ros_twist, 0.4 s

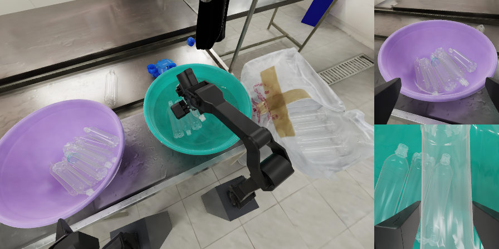R 419 -185 173, 56 -11 -82, 13 -97 22, 46. L 90 260 374, 85 28 -44, 31 -95 -1, 86. Camera 49 -19 716, 44 -17 -88, -36 -93 0

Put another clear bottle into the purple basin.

right_twist: {linear: {x: 0.001, y: 0.109, z: 0.137}, angular: {x: -0.26, y: -0.11, z: 0.20}}
right_gripper: {position: 0.040}
left_twist: {linear: {x: 0.000, y: 0.000, z: 0.000}, angular: {x: 0.00, y: 0.00, z: 0.00}}
left_gripper: {position: 0.086}
